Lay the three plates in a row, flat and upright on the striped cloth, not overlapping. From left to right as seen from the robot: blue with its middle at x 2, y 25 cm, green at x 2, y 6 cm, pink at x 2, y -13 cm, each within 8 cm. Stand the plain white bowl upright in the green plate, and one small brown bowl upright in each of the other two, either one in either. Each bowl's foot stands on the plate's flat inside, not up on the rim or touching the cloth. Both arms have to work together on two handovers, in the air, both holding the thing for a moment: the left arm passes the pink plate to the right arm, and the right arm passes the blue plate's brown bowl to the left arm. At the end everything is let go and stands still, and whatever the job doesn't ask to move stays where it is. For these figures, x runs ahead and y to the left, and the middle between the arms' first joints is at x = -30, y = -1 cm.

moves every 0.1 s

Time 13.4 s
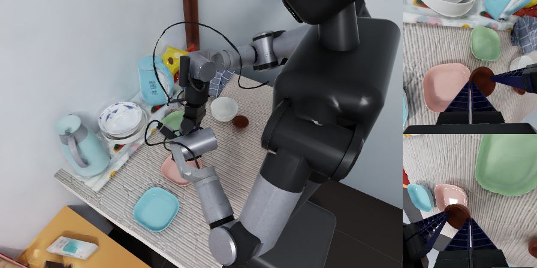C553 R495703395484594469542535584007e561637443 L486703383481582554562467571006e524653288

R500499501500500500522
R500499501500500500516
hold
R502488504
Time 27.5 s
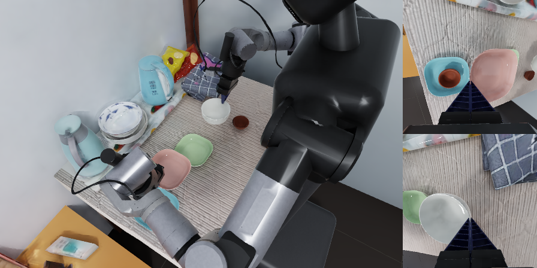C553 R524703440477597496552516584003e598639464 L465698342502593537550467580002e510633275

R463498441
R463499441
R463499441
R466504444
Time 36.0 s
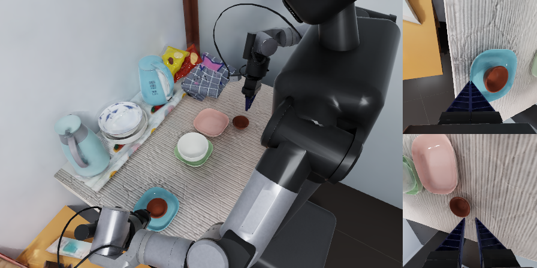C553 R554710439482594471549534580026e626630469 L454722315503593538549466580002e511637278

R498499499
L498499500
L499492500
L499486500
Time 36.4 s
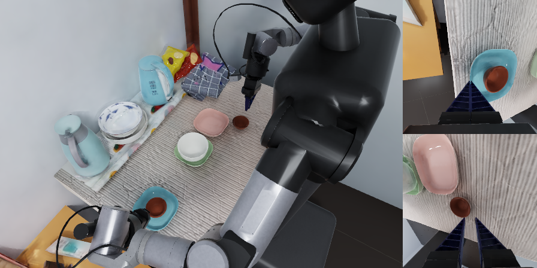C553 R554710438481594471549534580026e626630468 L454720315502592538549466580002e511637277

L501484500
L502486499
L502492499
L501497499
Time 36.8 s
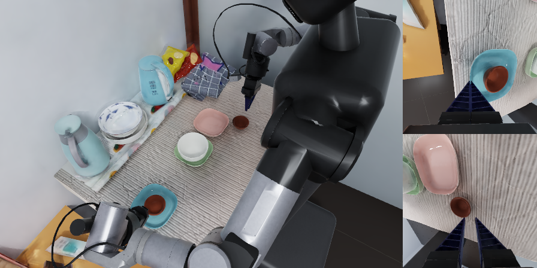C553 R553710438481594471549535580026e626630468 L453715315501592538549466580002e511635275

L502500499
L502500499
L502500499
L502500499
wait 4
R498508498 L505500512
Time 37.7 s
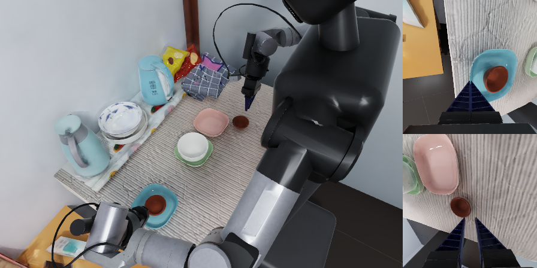C553 R553710438481594471549535580026e626630468 L454715315502592538549466580002e511635275

R497516495 L510500525
R497522493 L518500545
R496523493 L522500557500500501499
R496521494 L518507548
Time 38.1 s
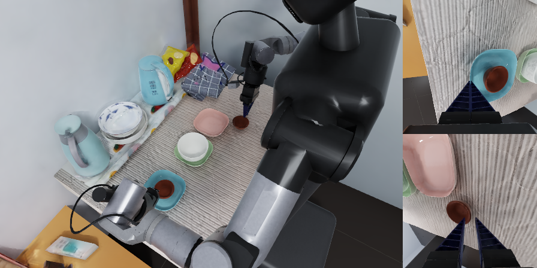C553 R552718435481594470549535580026e624635465 L462716332502593537547466582002e513639277

R496518495 L511515533
R497510498501499500474 L503515515
R499503500501499500474 L500512507
R499499502501500500487 L497506501500500501525
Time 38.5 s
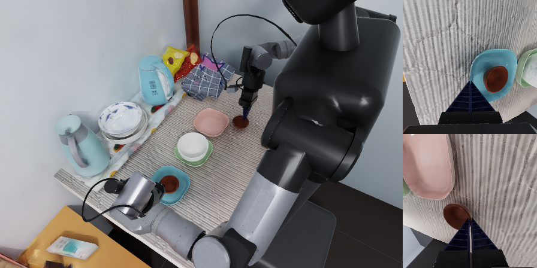C553 R552722434482594471549534580005e622638464 L464721337502593537548466581005e514642280

L498502503500500501525
L497499503500500501518
L498500503
R499486501 L498500502
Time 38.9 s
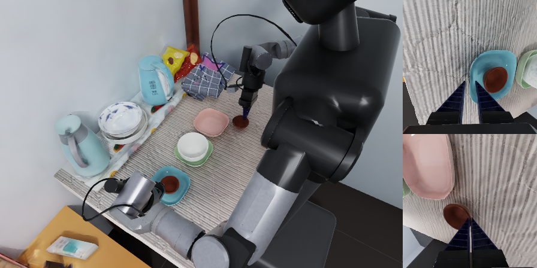C553 R552722434482594471549534580005e622637464 L463721338502593537548467581026e514642281

R499472500
R497468500
R498471500
R499483500
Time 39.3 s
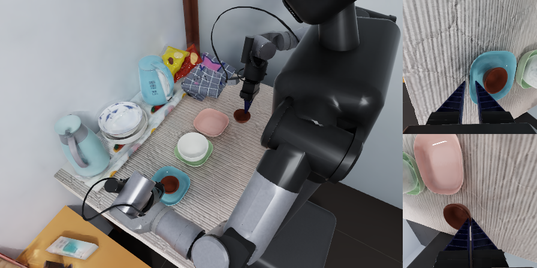C553 R551710434482594471549534580005e623633467 L463721338502593537548467581026e514642281

R499494501
hold
Re501504497
Re501504497
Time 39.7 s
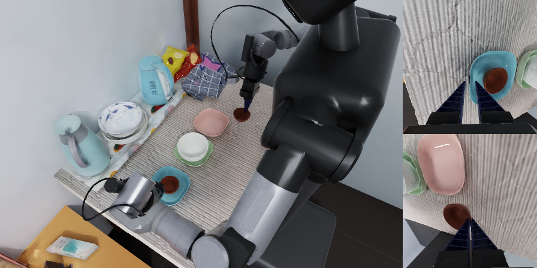C553 R551709435482594472549534581005e623633467 L463721338502593537548467581026e514642281

hold
hold
hold
R487500500 L499485494
R473500500 L499470488
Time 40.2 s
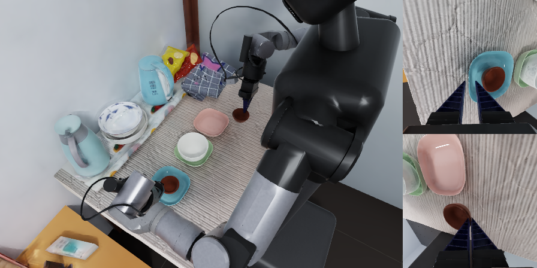C553 R548710434482594471549534580005e619635467 L463718337501593538548466581026e513641280

R451499501 L484459473500500500526
R439499502 L471456465500500500526
R436505502 L468465468499499500515
R441512502 L475477477
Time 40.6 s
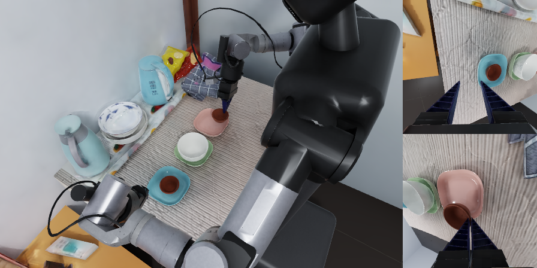C553 R528710434481594471548534580005e601639465 L453703327501593538548467581052e509633275

R465522501 L489490488
R483528501 L497496495
R497525501 L503500499
R499515500 L503500499
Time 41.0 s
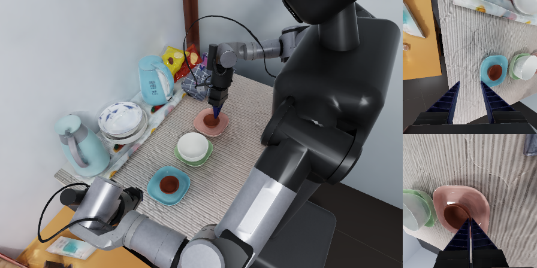C553 R519720434482594471549534580005e591642460 L450701324501593538548467581052e507631276

R499506501500500500522 L503500499
R500502499499500500522e499505495 L503500499
R500500499499500500516e500504496
hold
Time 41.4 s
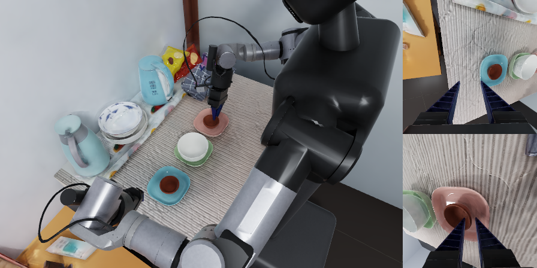C553 R518721435481594471549535580026e591643459 L451701324501593537548466581052e507631276

hold
hold
R502490503
R504481506
R505465513500500500526
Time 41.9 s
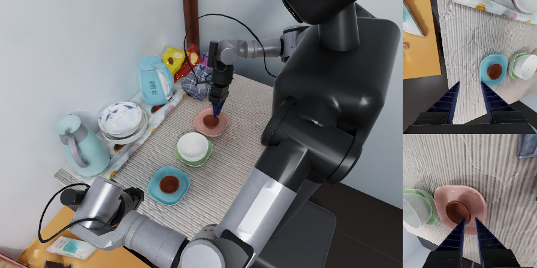C553 R520716436483594470549535580031e592641461 L451701324502593537548466581052e507631276

R506455516500500500526
R502450520501499501515
R501452520
R500464516
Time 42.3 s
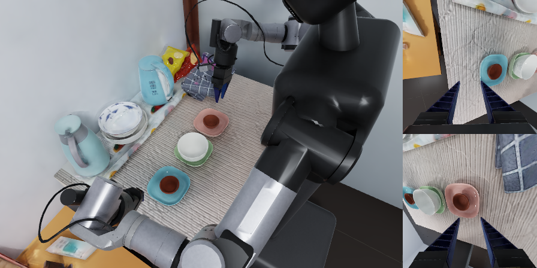C553 R522698444483594470549534580051e594634467 L451701324502593537548466581052e507631276

R499475511
R500488505
R498495503
hold
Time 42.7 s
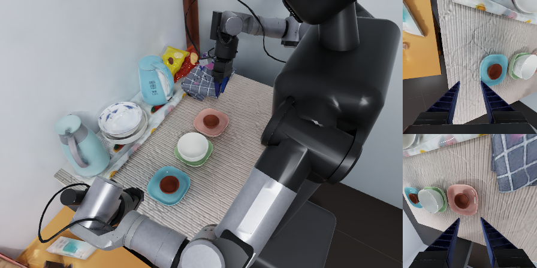C553 R522693446483594471549534580052e594632469 L451701324502593537548466581052e507631276

hold
hold
hold
hold
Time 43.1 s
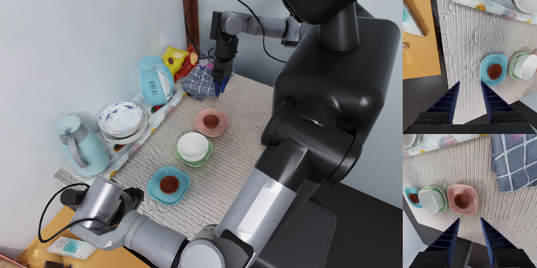C553 R522693446483594471549534580052e594632469 L451701324502593537548466581052e507631276

hold
hold
hold
hold
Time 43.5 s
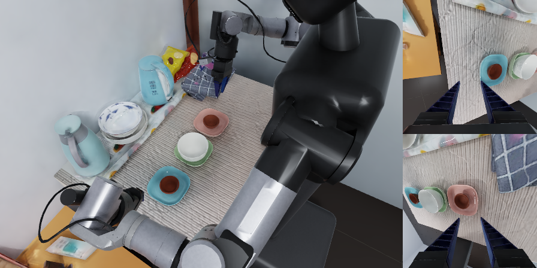C553 R522693446482594471548534580052e594632469 L451701324502593537548466581052e507631276

hold
hold
hold
hold
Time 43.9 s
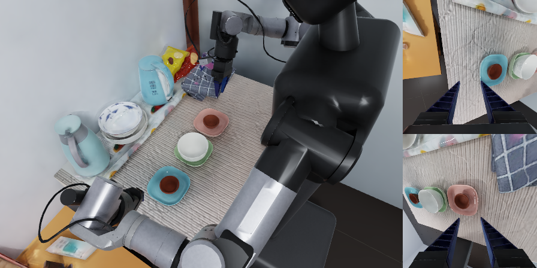C553 R522693446482594471548534580052e594632469 L451701324502593537548466581052e507631276

done
